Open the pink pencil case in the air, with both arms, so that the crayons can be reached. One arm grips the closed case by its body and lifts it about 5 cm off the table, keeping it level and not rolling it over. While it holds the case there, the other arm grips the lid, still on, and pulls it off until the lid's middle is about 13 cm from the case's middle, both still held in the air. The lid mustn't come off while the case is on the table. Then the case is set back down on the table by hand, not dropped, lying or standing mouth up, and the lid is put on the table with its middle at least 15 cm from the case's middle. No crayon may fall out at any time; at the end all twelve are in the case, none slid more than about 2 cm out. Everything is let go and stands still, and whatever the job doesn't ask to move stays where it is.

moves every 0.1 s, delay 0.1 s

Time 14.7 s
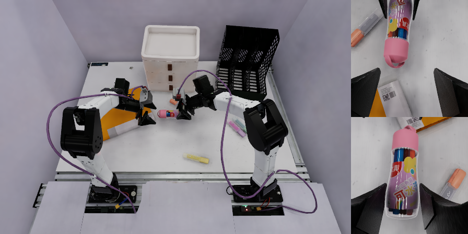C560 R498697367414551502500496600049 L475690360591541502504497400082

R497495491497496503490 L509507507
R497494491497496503490 L508509506
R497493491497496504490 L508511503
R497493491497496504490 L505512502499498503500
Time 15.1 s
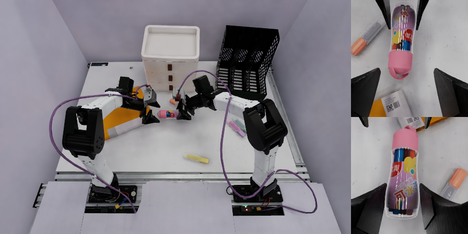C560 R498697367414551502500496600049 L479689362592540503504499400082

R497493491497496503490 L504514500499498503500
R497494491497496503490 L503515500499498503500
R497494491497496503490 L503515500499498503500
R497494491497496503490 L500515500499498504500
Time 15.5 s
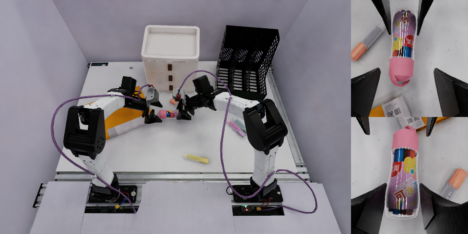C560 R498697367414551502500496600049 L481689362592539503503499400082

R497494491497496503490 L498514500499498504500
R497494491497496503490 L496513500499497504500
R497494491496496503490 L496512500499497503500
R497494491496496503490 L496512500499497503500
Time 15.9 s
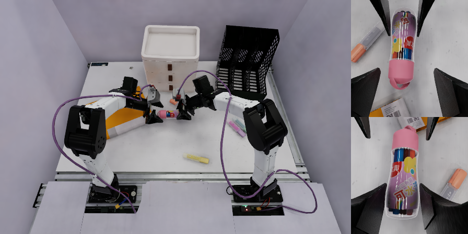C560 R498697367414550501499496600049 L482690363592539503503499400082

R497494492497497503490 L496512499499498503500
R498495493497497502490 L496512499499498504500
R498495493497498502490 L496512499499498504500
R498495493497498502490 L496512499499498504500
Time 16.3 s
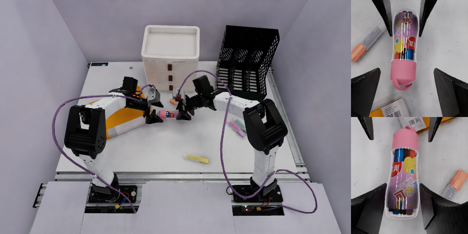C560 R497697366413550500499497600049 L482690363592539503504499400082

R498495493497498502490 L496512499499498503500
R498495493497498502490 L496512499499498503500
R498495493497498502490 L496512499499498503500
R498495494497498502490 L496511499499498503500
R499496495498498501490 L496511499499498503500
R500497496 L496510499499498503500
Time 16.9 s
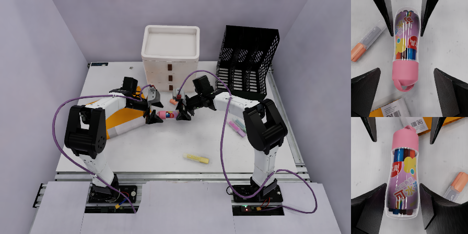C560 R497696365413548498497498600049 L482690363592540503504499400082

R500497498 L497509499500498503500
R500497499 L497509499500498503500
R500497499 L497509499500498503500
R499497500 L497507500
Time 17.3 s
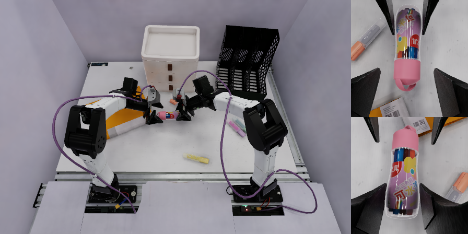C560 R497697365413549498497499600049 L482691363591540503504498400082

R500497500 L497506500
R500497500 L497506499
R499497500 L497506499
R499497500 L497506499
R500497500 L498506499
R499497500 L497506499
R500497500 L498505499
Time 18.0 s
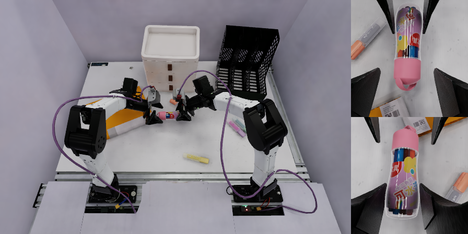C560 R497697365413549498497499600049 L481692362591541504505498400082

R499497500 L498503500
R499497500 L498502500
R500497500 L499502500
R500497500 L499502500
R500497500 L498502500
R499497500 L499502500
R499497500 L499502500
R499497500 L499502500
R499496500 L499502500
R499496500 L499502500
R499496500 L499502500
R499496500
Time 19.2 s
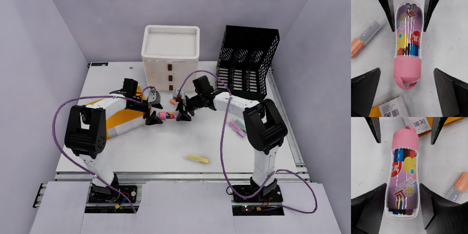C560 R497697365413549497497499600049 L481693362591542504505498400082

R499496501
R499496501
R499496501
R499497500
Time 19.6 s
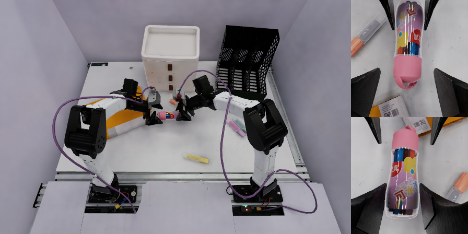C560 R497696365413549497497499600049 L481693363590542504506498400082

R500498500
hold
R500498500
R500498500 L500498500
L500498500
hold
R499498500
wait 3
L500498500500500500460
L500498500500500500460
L500498500500500500460
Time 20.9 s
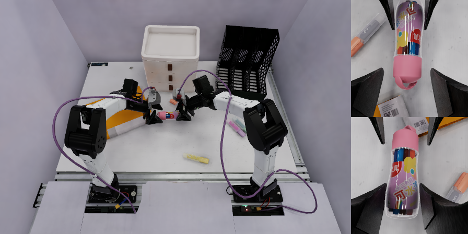C560 R497696365413549497496499600049 L481693362590543504506498400044

L500498500500500500460
L500498500500500500460
L500498500500500500460
L500498500500500500460
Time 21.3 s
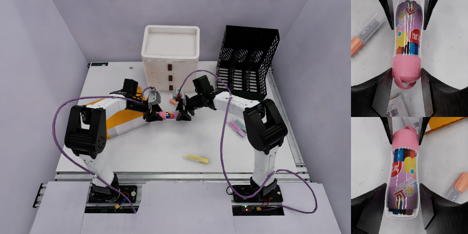C560 R497696365413549497496499600049 L481693362590543504506498400042

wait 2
L500498500
hold
L497498500
L495498500
L491499500
L487499500
L483499499
R501499502 L478498500
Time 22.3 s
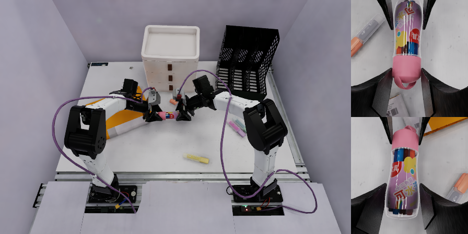C560 R496696364412548496496500600049 L480693361590543503504499400042

R502500502 L472498502
R504500503 L467499503
R506502504 L464501504
R509506503498503498490 L463505503
